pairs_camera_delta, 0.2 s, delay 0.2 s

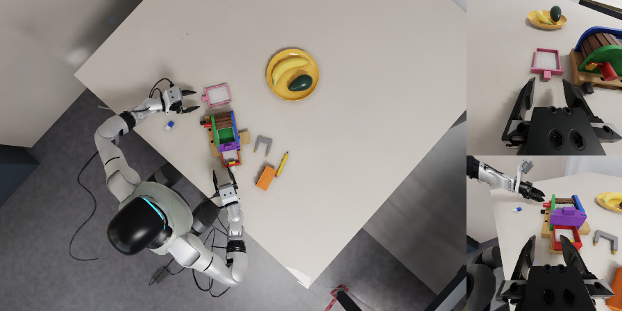R -43 55 1247, -29 -91 30, 95 -30 2, 45. L -140 -207 1302, 90 -20 40, 24 97 -6, 50. Camera 1327, 0 -4 -100

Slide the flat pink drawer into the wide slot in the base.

R: position x=+0 y=+0 z=+0 rotation rx=-0.1 ry=+0.0 rz=+0.0 grip=+1 | L: position x=+0 y=-4 z=-2 rotation rx=+0.7 ry=+0.2 rz=-0.3 grip=-1
